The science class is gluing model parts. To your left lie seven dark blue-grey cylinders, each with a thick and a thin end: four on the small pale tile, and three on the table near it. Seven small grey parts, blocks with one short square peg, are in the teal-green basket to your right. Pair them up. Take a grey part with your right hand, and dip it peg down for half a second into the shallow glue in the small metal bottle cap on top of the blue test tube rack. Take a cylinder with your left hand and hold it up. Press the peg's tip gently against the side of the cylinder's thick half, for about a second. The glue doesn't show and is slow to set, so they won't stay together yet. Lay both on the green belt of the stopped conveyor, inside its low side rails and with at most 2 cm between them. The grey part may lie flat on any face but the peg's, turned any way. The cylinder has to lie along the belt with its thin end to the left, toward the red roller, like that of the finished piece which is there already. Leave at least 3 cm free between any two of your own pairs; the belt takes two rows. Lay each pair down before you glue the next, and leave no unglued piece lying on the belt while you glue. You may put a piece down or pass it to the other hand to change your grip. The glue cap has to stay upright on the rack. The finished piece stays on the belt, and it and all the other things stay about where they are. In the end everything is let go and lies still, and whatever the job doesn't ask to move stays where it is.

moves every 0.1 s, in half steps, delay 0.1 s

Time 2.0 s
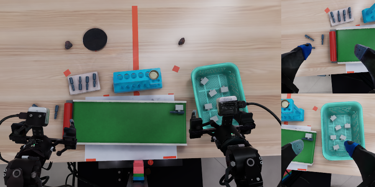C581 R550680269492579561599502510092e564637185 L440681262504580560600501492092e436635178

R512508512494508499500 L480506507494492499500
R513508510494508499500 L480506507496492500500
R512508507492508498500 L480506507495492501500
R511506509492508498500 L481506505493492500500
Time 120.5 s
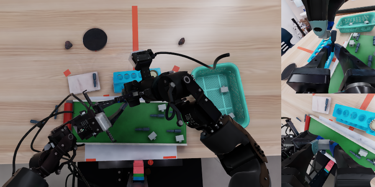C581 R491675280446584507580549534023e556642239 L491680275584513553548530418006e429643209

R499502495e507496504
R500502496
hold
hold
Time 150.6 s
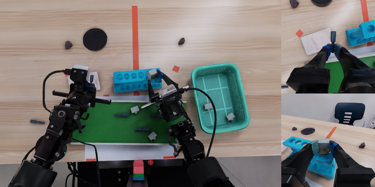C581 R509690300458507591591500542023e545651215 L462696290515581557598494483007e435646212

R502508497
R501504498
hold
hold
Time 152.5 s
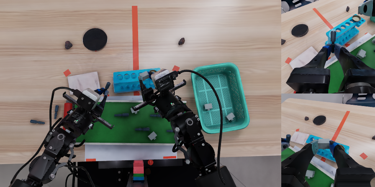C581 R502681295450547573586517548023e550650209 L476687284551545573582502442007e429642202

R480478495468494500490 L522502478518522497494
R480478495468494500490 L521500480518520497494
R478480494468494500490 L523498481519520495494
R479482492468494500490 L523496485521522496494
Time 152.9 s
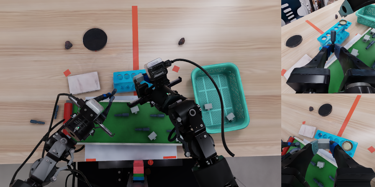C581 R498678292447564556584528547023e548651215 L480685280563532571573508432007e428641203

R477482491466494499490e496494551 L524496486521522496494
R477484489466494499490e498490555 L523494488521520496494
R479488488467492497490 L526494487521520496494
R491496492479496497490 L517498491511514497494
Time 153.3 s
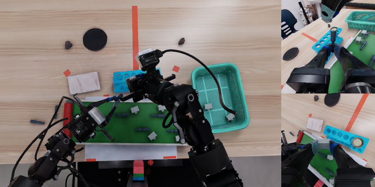C581 R494676290446576536582538543023e546650225 L485683277574519565562518424007e429642205

R488494493482498499490 L515498495509512496494
R489496487478498498490e510488534 L515496495514512496494
R486494489478496501490e516484540 L517496494513512498494
R499498497489496498490 L511500497507508500494
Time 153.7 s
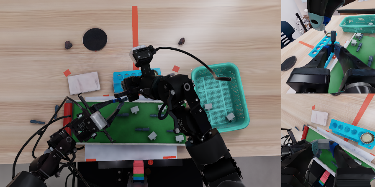C581 R490674287445580522580544540023e545648231 L488682276580512559555524420007e429643207

R504502493486498496490 L509496501508508498494
R499502486480498498490 L511496502511510497494
R498500487480498498490e517482531 L512494503513512498494
R495498488482498499490e521480531 L511496504510510499494
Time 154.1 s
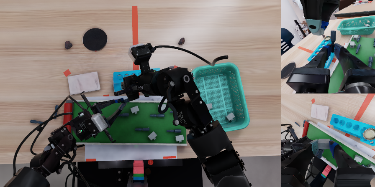C581 R490674285446583511580548537023e546646235 L489681275584506554551528419007e430643210

R505502499493498496490 L507500504505506499494
R506502501 L503502502
R504502498 L503504499
R504502500
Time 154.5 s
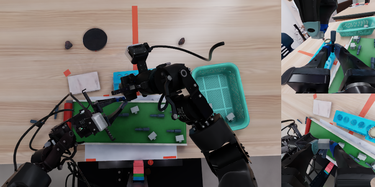C581 R489674284446584506580549535023e548644238 L490680276586504552548531418007e431644212

hold
hold
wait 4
R502502492
R504502486
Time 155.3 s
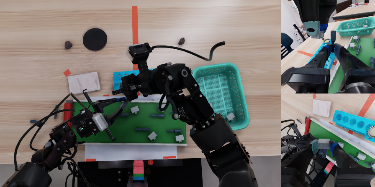C581 R490674284446584506580549535023e549644238 L491680276586504551548531418007e431644212

R503502488
R502502489e523492504
R502502489e526490506
R507502492
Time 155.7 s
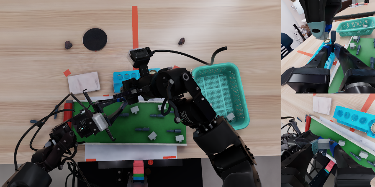C581 R490675281446584505580549534023e551644237 L491680276586504551548531418007e431644212

R500496496
R500498493
R501500491
R501502491e517492503
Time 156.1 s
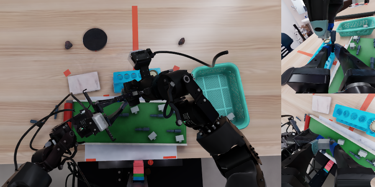C581 R491675280446584506580549535023e553643238 L491680276586504551548531418007e431644212

R500502496e513492505
hold
L496498502
hold
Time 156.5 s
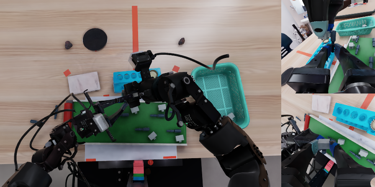C581 R491675280446584507580549535023e555643238 L491681275586504550547531417007e430643212

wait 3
L480502491494502510494
L462506478487504522494
R496498507 L439506478485506529494
R493494519 L435504480485510529494
R487510495503496490490 L430504489484510530494
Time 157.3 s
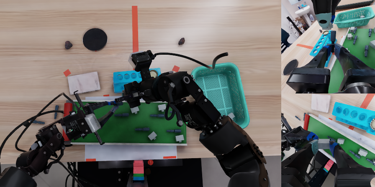C581 R491675280447584506580548535023e555642238 L482682273586521547540531414007e423638210

R478524466507488481490e495494513 L428502492483510532494
R475534439508480475490e496498507 L431502494484508530494
R483532439511480474490 L430498501487508530494
R487518462506488485490 L459498499492506518494
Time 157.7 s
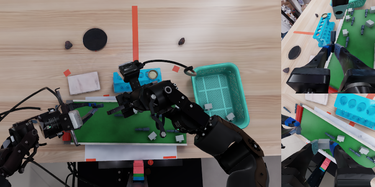C581 R489681273460591506583534544023e554642240 L467683272581544539529527408007e416629210

R485520459505488487490 L455498501492506518494
R489528452509486477490 L444502497486508524494
R486520452504486486490 L451502501492506521494
R487518460504488489490 L458504501492506518494e485468517
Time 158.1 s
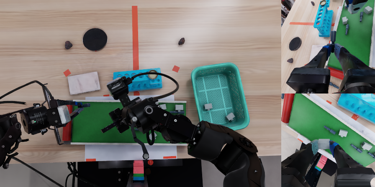C581 R487686264472596506582521553023e551642240 L458682272576556533523524406007e412623212

R493522465507490483490 L455506497488506521494e486468520
R489524459505488484490 L446502501490504522494
R491514476502492492490e477518475 L468502500495502513494
R496514486502496492490e479520469 L489506496496502507494
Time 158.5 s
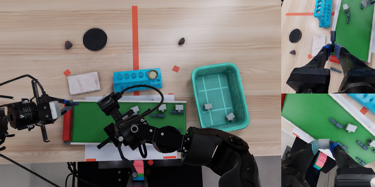C581 R486690257481598508580510560023e548643240 L450682273570566527518521404007e410619214

R494516483501496494490 L495508492
R492518482501494494490 L497506494e496486511
R496516484501494494490 L497506494e495484513
R495512488503496495490e483514474 L495504497
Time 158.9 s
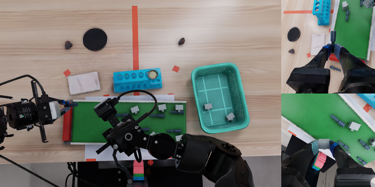C581 R485693255486599509578505562023e545646236 L449683272569568526516520403007e410618215

R495510488503496495490e482516468
R493512484499498497490
R495512488500498496490
R497508494
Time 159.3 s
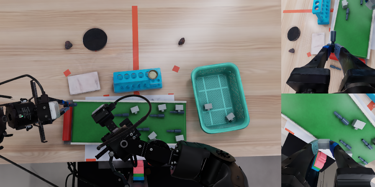C581 R485695252490599511577501564023e542648232 L449683272568568525516520403007e409617216

R496502495e491506483 Le497488510
Re493506484 Le497488510
R497500498
R495500501
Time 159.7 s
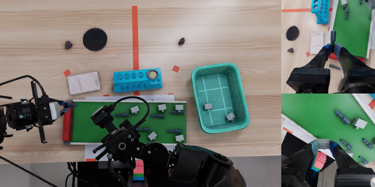C581 R485696251491599511576500565023e541648230 L449683272568569525515520403007e409615217

R495500501
hold
hold
hold
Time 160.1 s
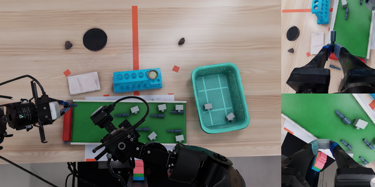C581 R485696251491599510576500565023e541648230 L449683272568569525516520403007e409615217

hold
R502512501
R503524502502500501490
R505530499
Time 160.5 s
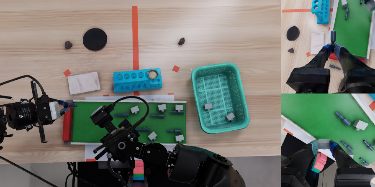C581 R484697252490599512576500565023e541649229 L449683272568569525516520403007e409615217

R504530498
R504526498e493506480
R504522498e493506480
R499516497
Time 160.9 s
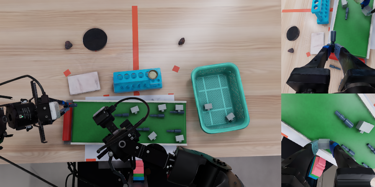C581 R485702252490599511576500565023e541649227 L449683272568569525516520403007e409615217

R500512500 Le498492508
R500508500 Le498492508
R499506497
R500504500
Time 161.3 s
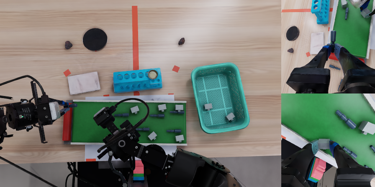C581 R485704252491599512576500564023e540650226 L449683272568569525516520403007e409614218

hold
R500500500500500500515
R500500500500500500515
R498498499500500500511
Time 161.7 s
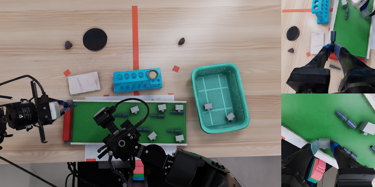C581 R485705252491599512576500565031e540650225 L449683272568569525516520403007e409614218

hold
R500482500 L518500490495502509494
R500468500 L537504477492506518494
R519452507 L555504470491510516494
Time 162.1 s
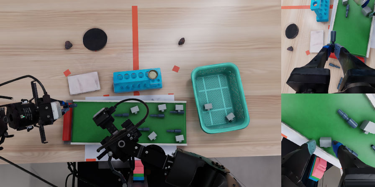C581 R485703251490599510576501565037e540650226 L449684271564573524515519403007e409614218

R541446513501502498500 L554506471492508514494
R543458514 L539506477492506509494
R548470517500502500500 L538506478493508508494
R564478514498502499500 L534512478493506512494
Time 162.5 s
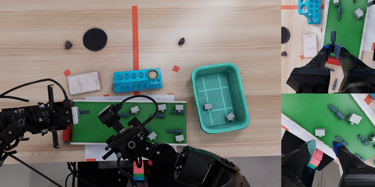C581 R491694252490599510576501565037e546649228 L457685267557580518510515402007e409614218

R578480518500504496500 L541512473491506511494
R575480519 L542512476491506511494
R576486517499502497500 L539512477493508512494
R576490517 L541512478493508512494
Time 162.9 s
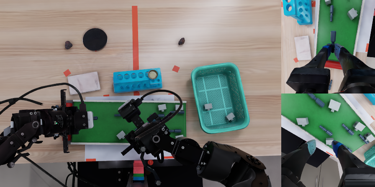C581 R505691255492599508577501563037e558645230 L462688263549587512506510401007e410617220

R546494513 L529504487496504507494
R547496507499502497500e541474505 L528506488497504505494
R559496507e552464503 L525512485494504510494
R584498519500504493500 L538514478491506511494
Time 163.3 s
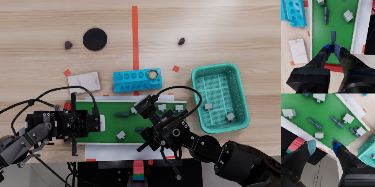C581 R515690256492599507578502563037e567641229 L467691260542590507503506400007e412620222

R578498521 L536518482493506512494
R578498518499502497500 L532522484493506512494
R580500514498504496500 L528524484493506512494
R550502506e531466499 L516514493496504507494
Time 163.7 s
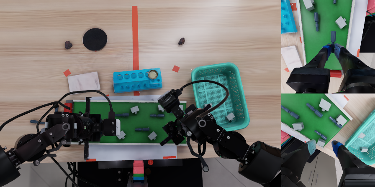C581 R530690260494600506579501562037e577634226 L473695256534594501499501400007e416625225

R550504509e529466498 L506504497
R565506512499500497500
R585506517499504495500
R582508514498506496500 Le502508492
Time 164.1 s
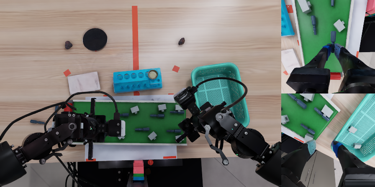C581 R541691262495600505579501561037e583627225 L475696255533595499498500400007e418627227

R581512513496504495500 Le502508492
R582514511497504494500
R552508507
R552510507
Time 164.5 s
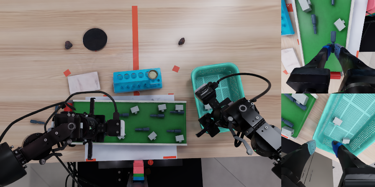C581 R555693264497600503580500559037e587622223 L474696256532595499498500400007e418628226

R559516509497502498500
R576518510496506495500
R553512508498504496500
R540514507
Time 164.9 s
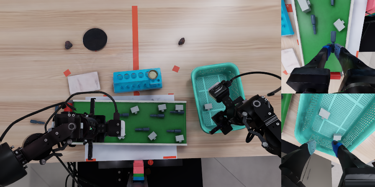C581 R565696265498600501581501559037e588621222 L474696255532595499498500400007e418628226

R533518508499502497500
R531520507
R522518506
R519514504
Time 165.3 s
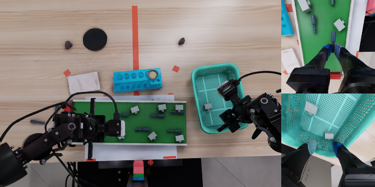C581 R571700267499600501582501557037e587621222 L474696255532595499498500400007e418628226

R514508504
R505510503
R501512503
R500516500
